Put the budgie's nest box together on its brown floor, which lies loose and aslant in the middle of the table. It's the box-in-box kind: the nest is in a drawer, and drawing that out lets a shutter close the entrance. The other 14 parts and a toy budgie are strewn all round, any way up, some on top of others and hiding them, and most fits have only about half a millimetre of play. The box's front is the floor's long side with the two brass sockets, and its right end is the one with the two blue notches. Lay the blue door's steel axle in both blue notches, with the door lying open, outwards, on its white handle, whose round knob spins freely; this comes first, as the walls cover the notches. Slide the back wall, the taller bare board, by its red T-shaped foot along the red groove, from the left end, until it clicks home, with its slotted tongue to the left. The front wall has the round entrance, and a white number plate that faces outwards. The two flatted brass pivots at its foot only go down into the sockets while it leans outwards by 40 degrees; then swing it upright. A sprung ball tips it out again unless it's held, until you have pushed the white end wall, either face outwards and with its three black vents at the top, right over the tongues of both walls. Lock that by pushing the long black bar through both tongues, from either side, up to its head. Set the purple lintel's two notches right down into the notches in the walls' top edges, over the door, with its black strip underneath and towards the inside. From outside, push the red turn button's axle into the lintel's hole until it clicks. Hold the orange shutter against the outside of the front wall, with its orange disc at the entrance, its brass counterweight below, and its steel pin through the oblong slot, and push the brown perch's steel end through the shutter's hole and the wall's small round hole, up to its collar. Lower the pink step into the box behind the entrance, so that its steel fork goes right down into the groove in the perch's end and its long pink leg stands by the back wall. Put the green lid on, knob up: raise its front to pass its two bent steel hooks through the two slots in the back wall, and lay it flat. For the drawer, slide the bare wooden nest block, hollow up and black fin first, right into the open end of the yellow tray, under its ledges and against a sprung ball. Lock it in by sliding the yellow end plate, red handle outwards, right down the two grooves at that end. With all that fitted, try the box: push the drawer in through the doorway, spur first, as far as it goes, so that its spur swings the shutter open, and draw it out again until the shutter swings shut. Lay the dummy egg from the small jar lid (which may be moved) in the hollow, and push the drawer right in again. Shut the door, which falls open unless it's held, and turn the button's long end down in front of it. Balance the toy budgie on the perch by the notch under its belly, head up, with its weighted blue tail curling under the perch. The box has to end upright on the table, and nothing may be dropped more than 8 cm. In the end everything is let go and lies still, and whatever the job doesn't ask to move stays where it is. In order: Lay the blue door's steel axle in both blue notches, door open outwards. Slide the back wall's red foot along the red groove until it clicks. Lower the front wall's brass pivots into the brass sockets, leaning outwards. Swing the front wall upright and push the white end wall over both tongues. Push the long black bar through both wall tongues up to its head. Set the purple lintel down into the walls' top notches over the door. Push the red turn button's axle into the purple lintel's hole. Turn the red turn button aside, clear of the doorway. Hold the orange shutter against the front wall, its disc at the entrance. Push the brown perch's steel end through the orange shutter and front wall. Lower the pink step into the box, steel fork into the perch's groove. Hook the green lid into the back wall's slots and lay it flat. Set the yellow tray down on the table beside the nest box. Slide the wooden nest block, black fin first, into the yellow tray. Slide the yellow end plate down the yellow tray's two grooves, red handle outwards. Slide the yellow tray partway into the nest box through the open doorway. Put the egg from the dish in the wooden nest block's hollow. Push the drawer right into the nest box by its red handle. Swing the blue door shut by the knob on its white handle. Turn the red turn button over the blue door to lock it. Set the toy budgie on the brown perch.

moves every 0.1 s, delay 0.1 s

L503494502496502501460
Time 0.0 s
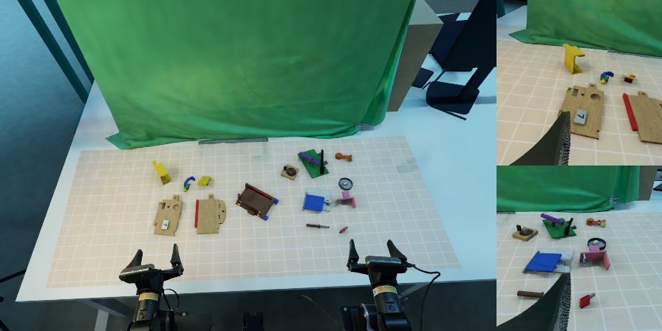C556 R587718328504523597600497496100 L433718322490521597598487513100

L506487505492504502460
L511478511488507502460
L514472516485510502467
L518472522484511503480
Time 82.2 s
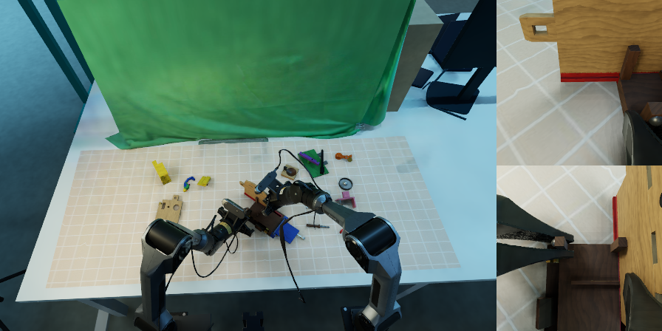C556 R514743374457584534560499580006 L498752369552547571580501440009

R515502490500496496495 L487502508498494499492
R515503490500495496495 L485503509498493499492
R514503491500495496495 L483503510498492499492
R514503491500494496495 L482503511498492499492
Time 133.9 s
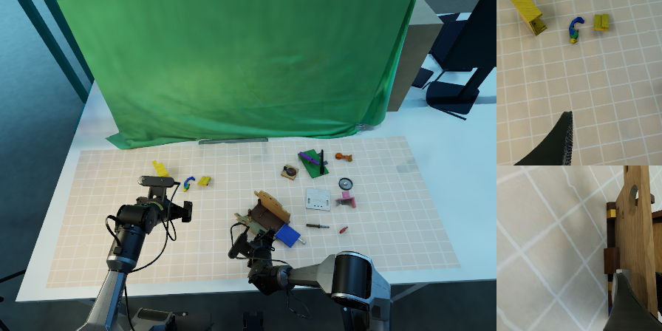C556 R507745343497564577547433557024 L444697346505583556600500491097

R499488486500499500540
R498482481500499500540
R498479480500498499540
R502476485499500500529
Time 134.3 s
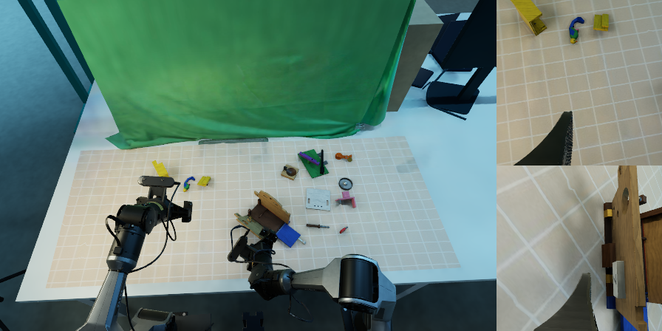C556 R507741339496564577549434557079 L444697346505583556600500491097

R504473490499502500512
R515468496496507502500
R524463500494510504500
R535464504490514505500
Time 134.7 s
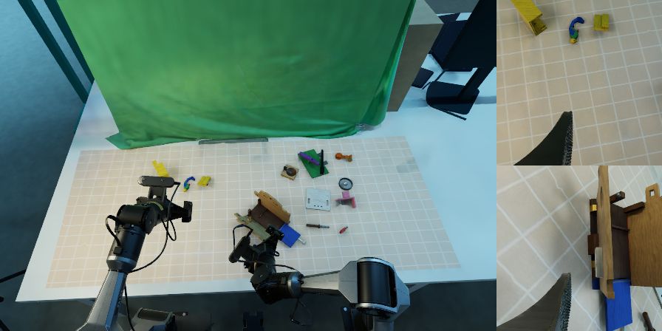C556 R510732335499566575552436557099 L444697346505583556600500491097

R542468508488516506500
R543475510486517507500
R541480509486517508500
R526488506490511506500
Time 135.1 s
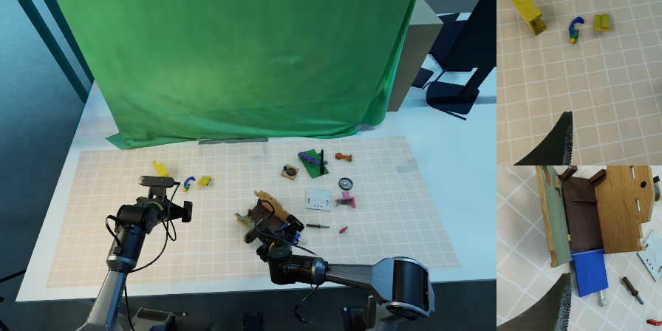C556 R524722338507575565567448553099 L444697346505583556600500491097

R524490507491510507500
R525491509490512508500
R528490513489515511500
R527491514488516512500
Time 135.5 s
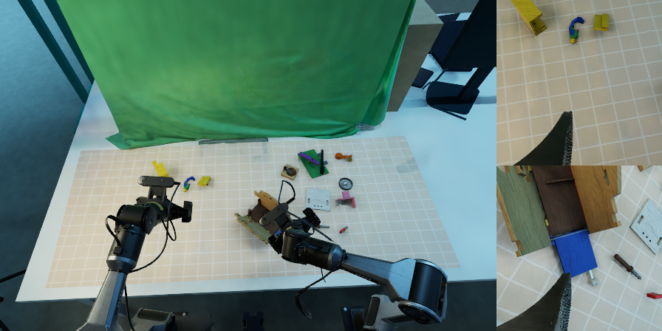C556 R534719340511583554579460546099 L444697346505583556600500491097

R524495517488516512500
R521498520489516511500
R519502525489516511500
R518506529489516511500
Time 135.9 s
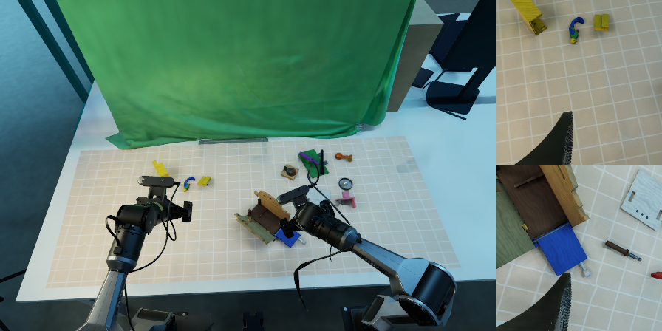C556 R542717346510591540592476532099 L444697346505583556600500491097

R518512533489516510500
R518515536490516510500
R512512528493511507500
R512515527494509506500
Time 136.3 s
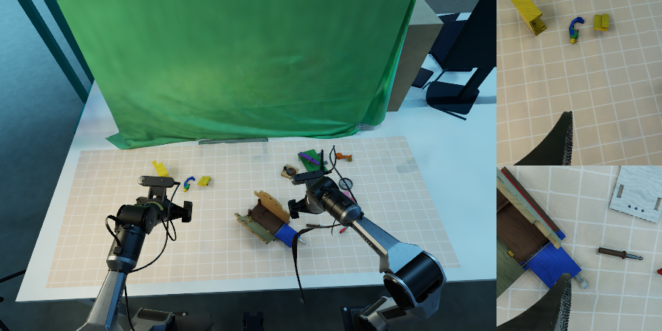C556 R549721356507596526598489515099 L444697346505583556600500491097

R514518529494509506500
R516520531493510506500
R517525530493510506500
R516528529493509506500
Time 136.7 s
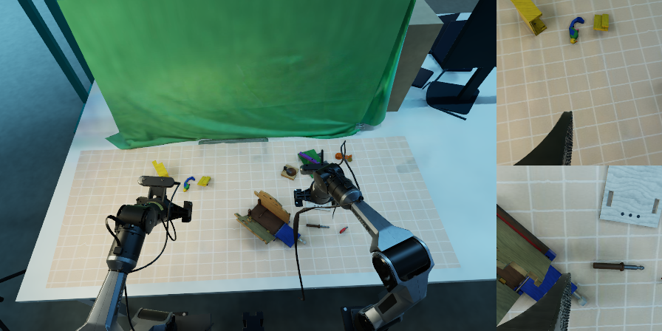C556 R554726364504599516600496502099 L444697346505583556600500491097

R516529527493509505500
R510520520496505503500
R508518515497503502500
R506518513498502502500
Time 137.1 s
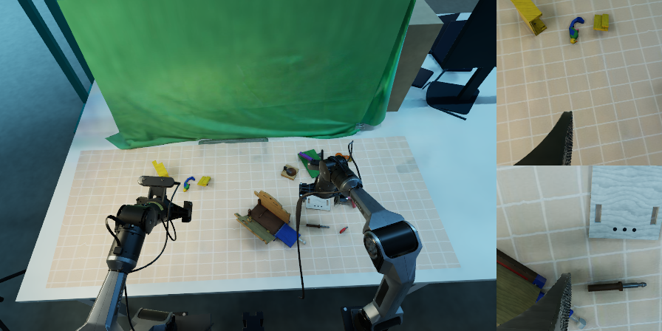C556 R558735370501600507600499492099 L444697346505583556600500491097

R506519513498502502500
R505518512498502502500
R504513512
R502510511500500501500
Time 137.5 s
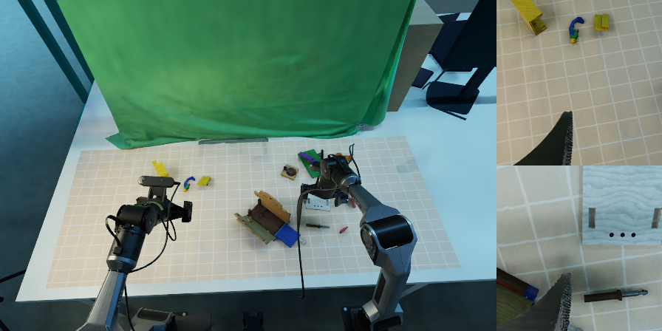C556 R560741371501600502599499489099 L444697346505583556600500491097

R501509511
R501510510501500501500
R502510509500500501500
R502510509
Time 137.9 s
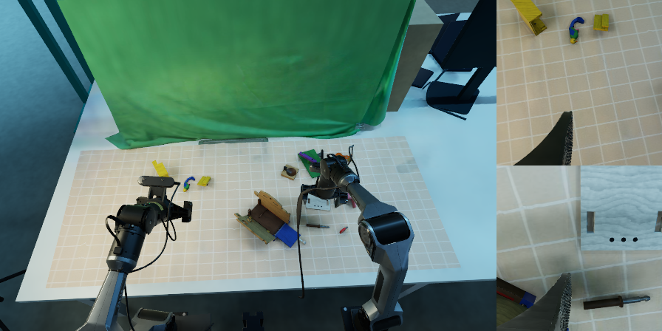C556 R560743371501600499599499488099 L444697346505583556600500491097

R501509509
R500506509
R500504508
R501503507
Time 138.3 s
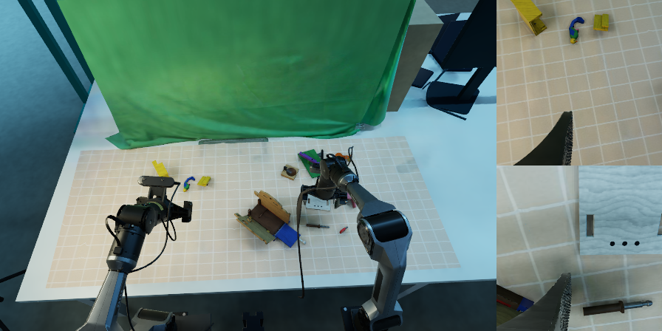C556 R561745372501600498599499487099 L444697346505583556600500491097

R501502507
R500502507
R501502507
R501502506
R500501505
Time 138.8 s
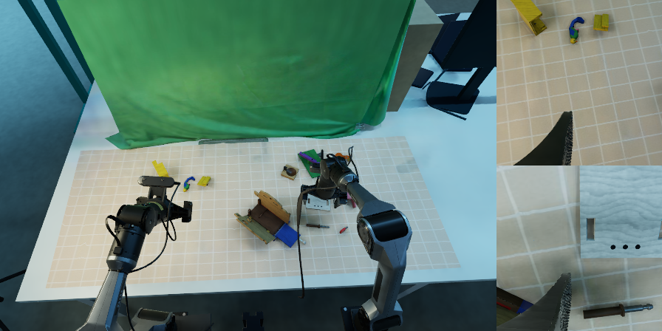C556 R561746373500600499599499488099 L444697346505583556600500491097

R500500503
R499499502
hold
hold
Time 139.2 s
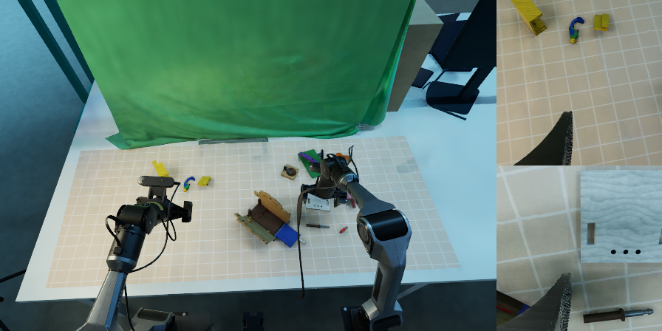C556 R561746374500600500599500488099 L444697346505583556600500491097

hold
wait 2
R500508500499500499500
R500516500499499498500
R500521500
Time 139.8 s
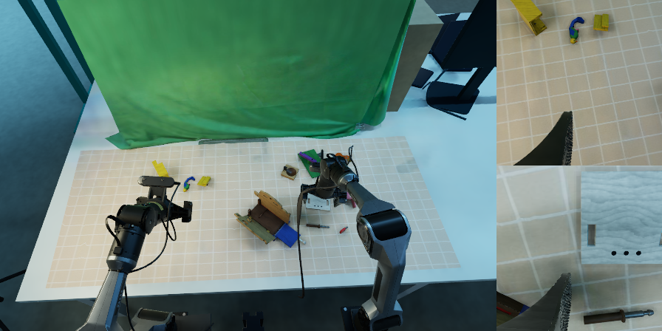C556 R561747374500600500599500488099 L444697346505583556600500491097

R500520500
R501516498499500498500
R501514498
R501512498
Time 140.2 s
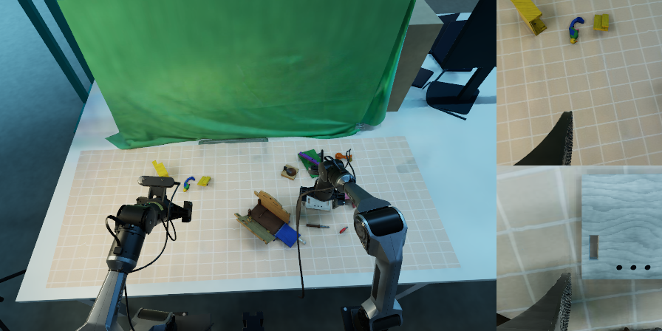C556 R561752375501600500599499488099 L444697346505583556600500491097

R501512497
R501511497
R501511497
R501511497
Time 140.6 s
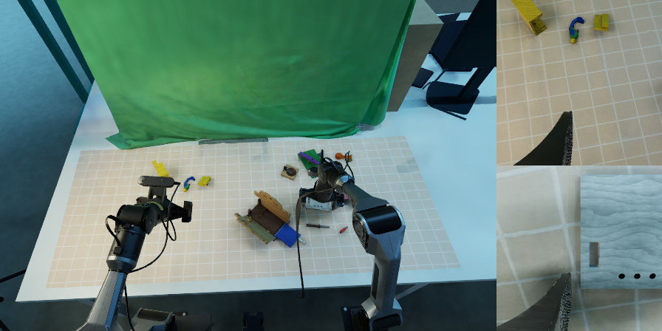C556 R561755375501600500599499488099 L444697346505583556600500491097

R501509497
R501506497
R501504497
R501503497
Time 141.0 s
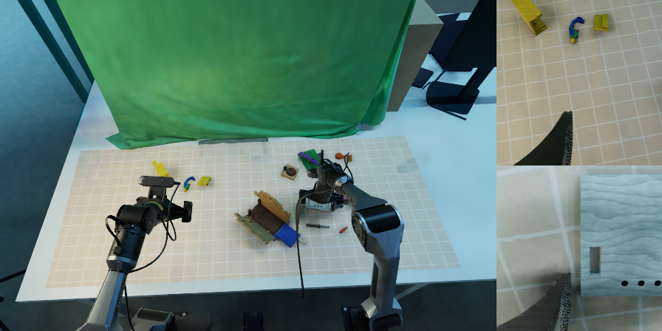C556 R561757375501600500599499488099 L444697346505583556600500491097

R500503496
R500502497
hold
hold
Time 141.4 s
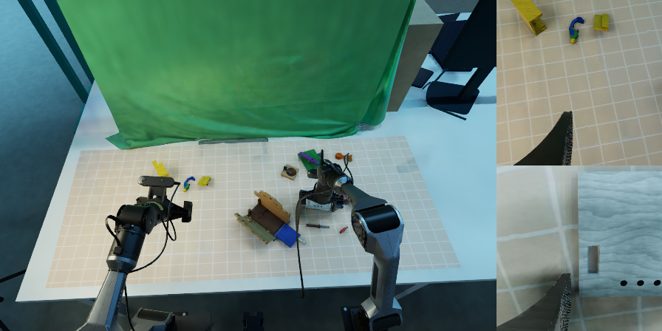C556 R561758374502600499599498488099 L444697346505583556600500491097

hold
hold
hold
hold
R500501499499500500460
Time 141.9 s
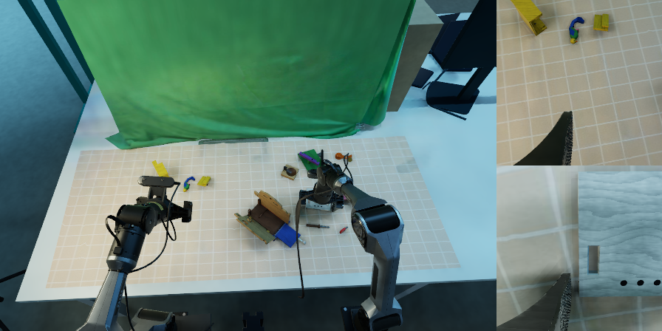C556 R561758374502600500599498488099 L444697346505583556600500491097

R500501499499500500460
R501501499499500500460
R501500499499500500460
R501500499500500500460
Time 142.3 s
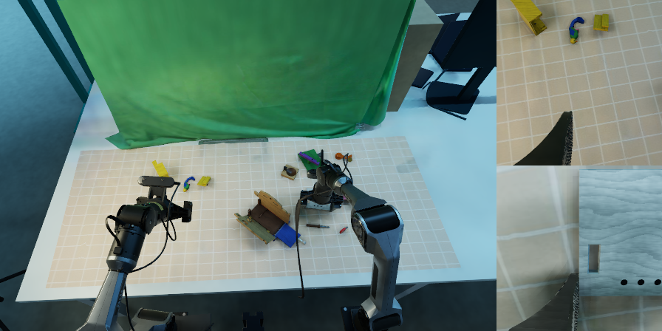C556 R561758374502600500599498488088 L444697346505583556600500491097

hold
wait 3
R501492499 L508496500501500498460
R501483499 L517493499502500497460
R501473501501501501490 L529488499503500494460
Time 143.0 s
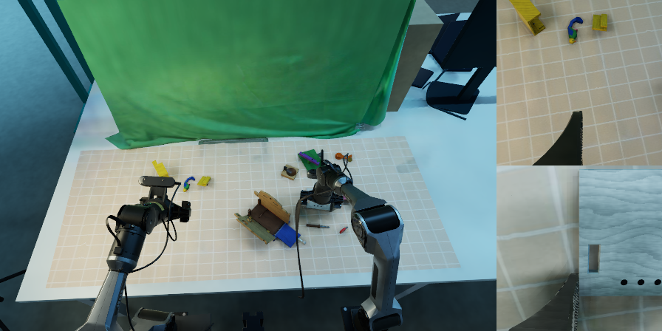C556 R561758374502600499599498488088 L446697346506583556600499491073

R500464503503501502490 L537483499504500491463
R499466507505501503490 L531484500504500492476
R492462507507503505490 L532484498504500491491
R486458506508505507490 L535483497505500490500
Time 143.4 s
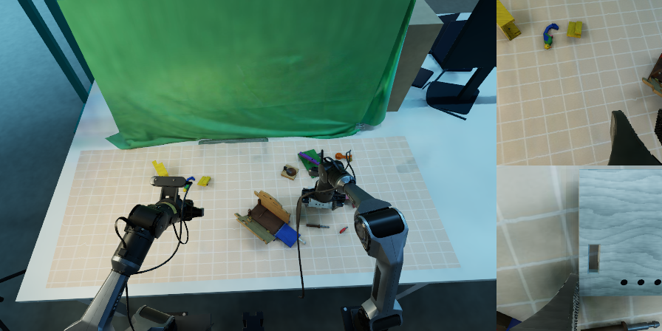C556 R561751373502600499599498488088 L456694345512581558599492490027

R482455505508506509490 L538482496505500489500
R476456503508508511490 L539481494504501488500
R471458501508510513490 L540481492504501487500
R469461500507510514490 L539482492503502487500
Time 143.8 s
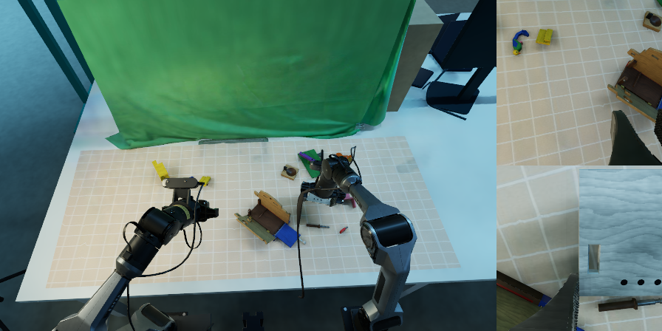C556 R558742373495600504598506483088 L467690343520577560598483489027

R466463498506511515490 L540483491502502486500
R464464496505511516490 L541484490501502486500
R468469496504510515490 L537487491501502488500
R466469494503511516490 L535492493500502489500
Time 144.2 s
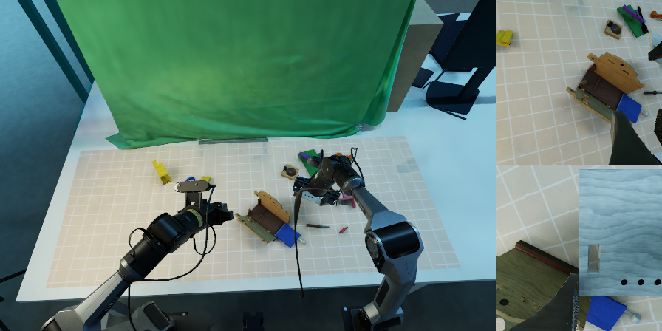C556 R547731371480598510593522471088 L481685339535571561593467485027

R464468494502512517490 L534495494500502490500
R469471497503510515490 L528497497500502492500
R468470496502510516490 L523502501500501494500
R466468494502511517490 L519506505500501496500
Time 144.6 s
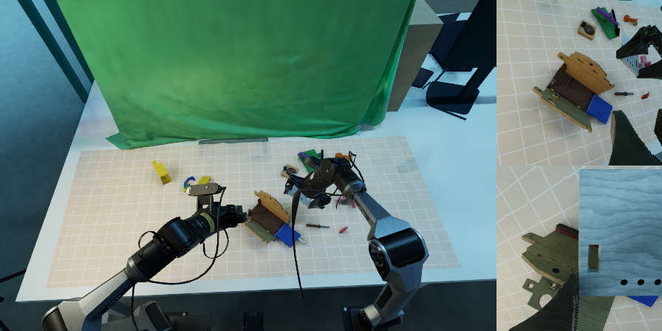C556 R538725367468594511586533461088 L490683337543567561589458484027

R471472496502509515490 L514508505
R469470495501510516490 L509506503
R467468493500511518490 L505504501
R473472495500509515490 L503503501
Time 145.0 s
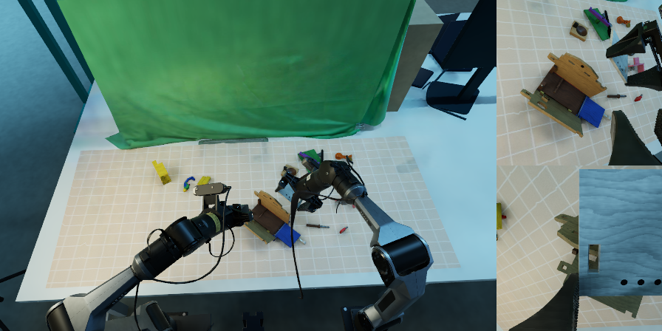C556 R529719364455588513574545450088 L494685338545565561587455483027

R472469493499510516490 L503503501
R470466492498511518490 L503503501
R476471494499509514490 L502502501
R475469493498509516490 L501501501
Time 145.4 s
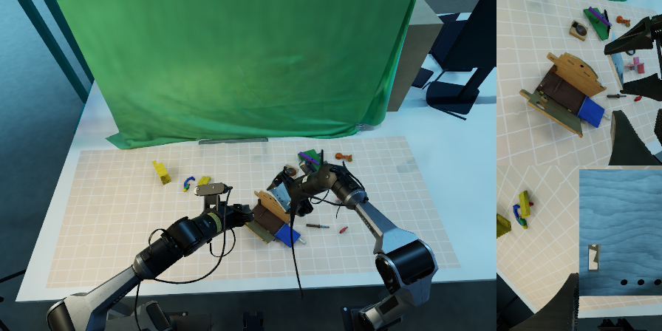C556 R520713360444582513561552440088 L495685338545565560588455483027

R473467491496510518490
R470463488494512521490
R469460486493513522490
R471460486492513522490
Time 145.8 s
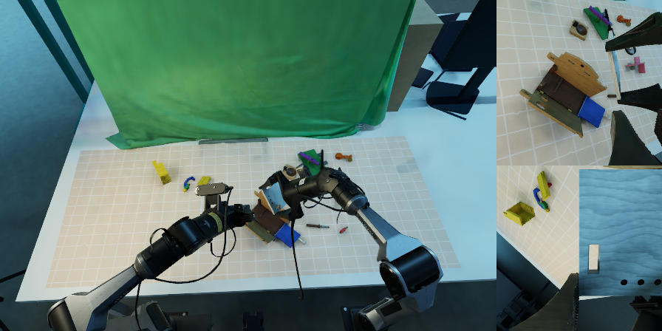C556 R513706355432572514545555430088 L495685338545566560588455483027

R474462487492512521490
R482470492495509515490
R485472494495508514490
R486473494495507513490
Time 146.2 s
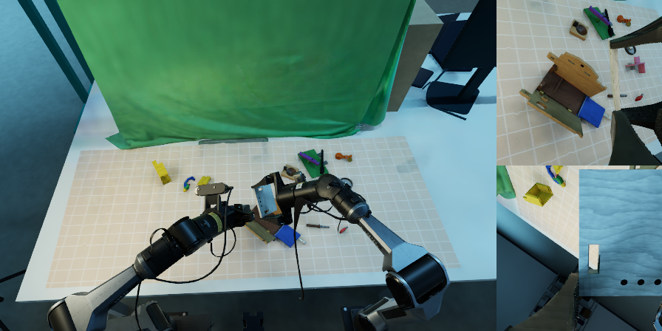C556 R506699351423562515527553419088 L495685338545566560588455483027

R487473493495507513490
R490476495497505510490
R492478497498505509490
R493480497498505509490
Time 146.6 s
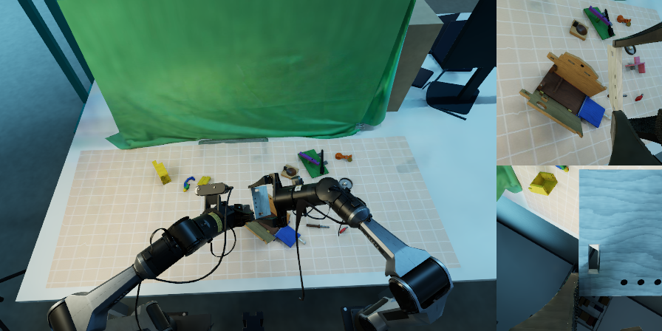C556 R502695348418555515517548414088 L495685338545566560588455483027

R493480497497505509490
R492480497497504509490
R494481498499504508490
R494483498498504508490
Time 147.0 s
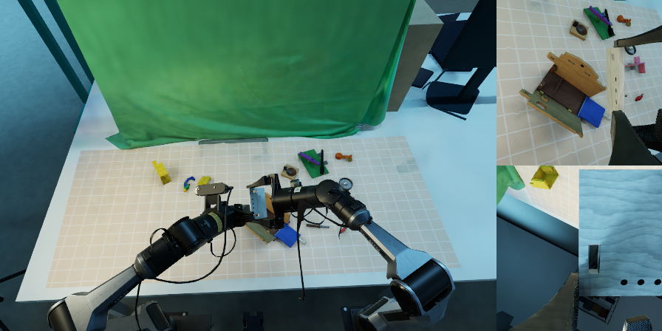C556 R501694347416552515512545411088 L495685338545566560588455483027

R493484497497504509490
R494485498498503508490
R496486500500503506490
R498486501502502504490
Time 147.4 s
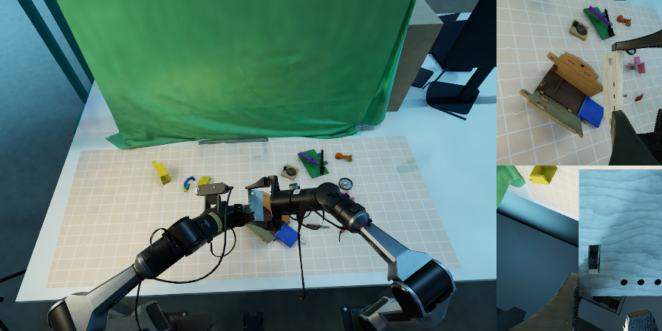C556 R499693345413548515506540408088 L495685338545566560588455483027

R499486501503501503490
R499486501503501503490
R499486501503501503490
R499488501502501502490
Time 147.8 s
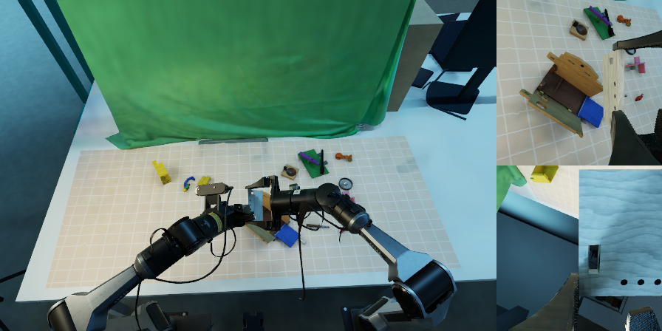C556 R499692345413547516505540408088 L495685338545566560588455483026

R499491501
R499494501
R500497501
hold
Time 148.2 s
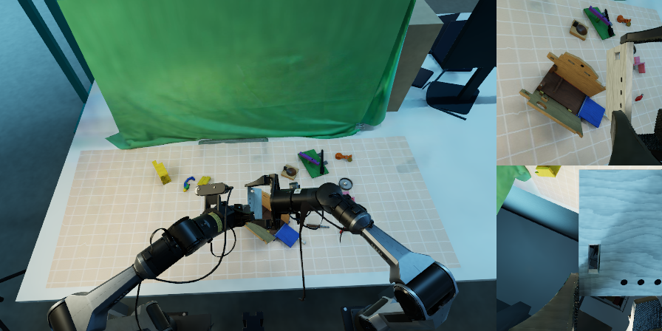C556 R499690345412545517503541409088 L495685338545566560588455483026

hold
hold
hold
hold
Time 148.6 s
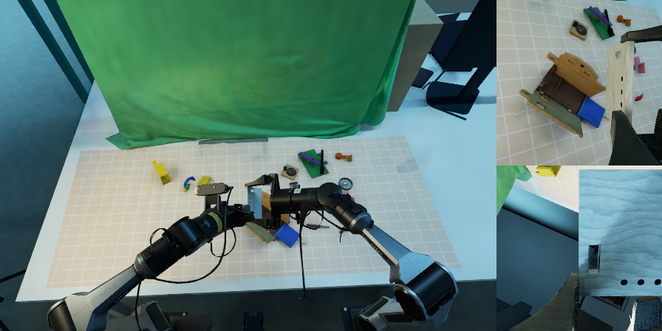C556 R499689346412545517503541409088 L495685338545566560588455483026

L503505504501501500500
L505510507
L507514510
L507516509
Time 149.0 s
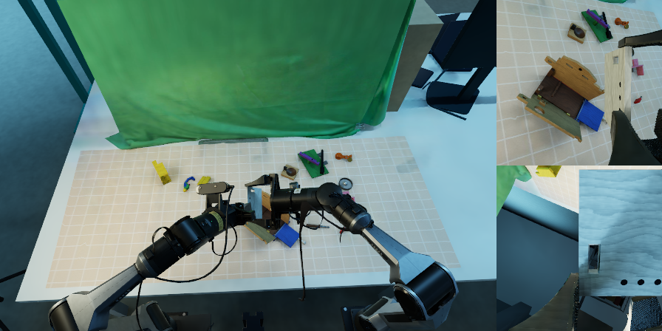C556 R499689346412545517503541409088 L496685340546564561587455482026

L505513506
L504511504
L503510504
L503511504
